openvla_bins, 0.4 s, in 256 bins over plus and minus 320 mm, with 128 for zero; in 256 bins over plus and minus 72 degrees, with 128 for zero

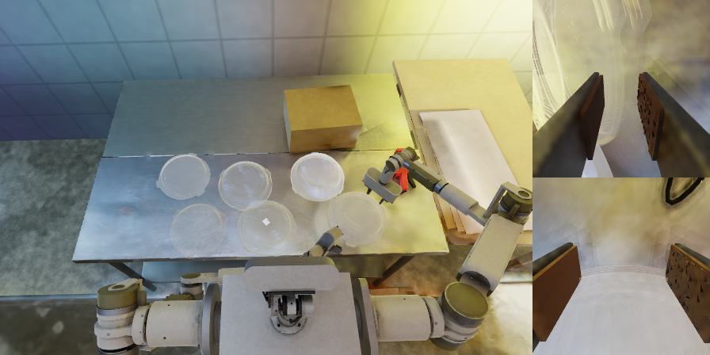R 475 86 1430, 9 43 90, 70 61 -37, 58. L 290 240 1341, 55 -14 82, -46 78 44, 24. Camera 1317, -2 -50 -86

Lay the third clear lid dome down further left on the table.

128 128 128 128 128 128 175 129 128 128 128 128 128 73
